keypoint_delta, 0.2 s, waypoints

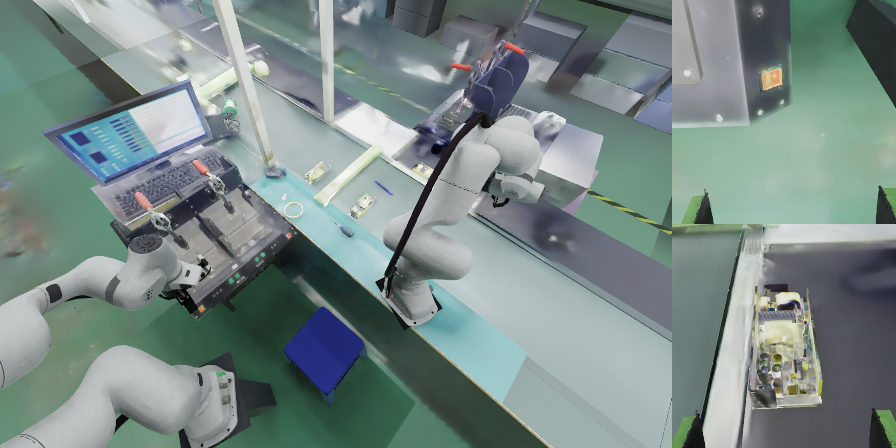R 562 970 867, -68 40 62, 68 1 73, 87. L -509 923 265, -13 98 -13, 73 1 -68, 88. Camera 1035, 0 85 53, 100 0 0

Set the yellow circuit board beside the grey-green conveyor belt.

R501499501497500497503500504 L500500500497500503503500497
